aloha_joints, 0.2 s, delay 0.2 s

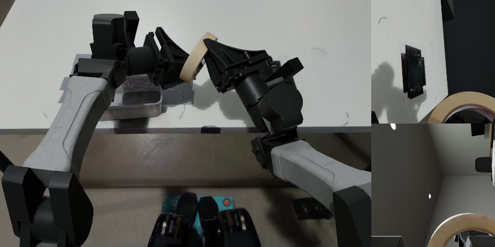R joints 17 121 79 64 -11 103, 545 -11 204, 82 44 37, 26 30 -92, 17. L joints -8 140 136 -24 53 -56, 563 14 121, 42 -87 -28, -6 -33 94, 43. Camera 73 21 611, 58 2 -81, 0 -100 -2
[-0.140, 2.446, 2.382, -0.414, 0.925, -0.973, 0.58, 0.292, 2.107, 1.385, 1.112, -0.186, 1.789, 0.23]

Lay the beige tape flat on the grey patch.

[-0.140, 2.446, 2.382, -0.420, 0.925, -0.975, 0.53, 0.292, 2.107, 1.385, 1.112, -0.186, 1.789, 0.00]
